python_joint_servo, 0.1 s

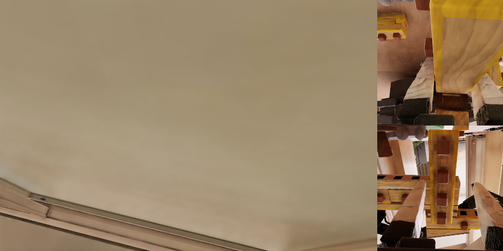R joints 11 130 -41 -55 64 89, 134 -114 117, -15 94 -29, -99 -13 11, 49. L joints -51 122 -94 29 21 -51, 178 -9 166, -44 -16 -88, 14 -98 10, 31. Camera 521 97 952, -45 -9 -89, -19 98 0
right.servo_j([0.198, 2.272, -0.721, -0.953, 1.111, 1.553])
right.gripper.move(0.049)
left.servo_j([-0.890, 2.125, -1.647, 0.514, 0.359, -0.887])
left.gripper.move(0.031)

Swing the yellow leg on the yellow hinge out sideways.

right.servo_j([0.203, 2.272, -0.729, -0.952, 1.117, 1.550])
right.gripper.move(0.050)
left.gripper.move(0.000)
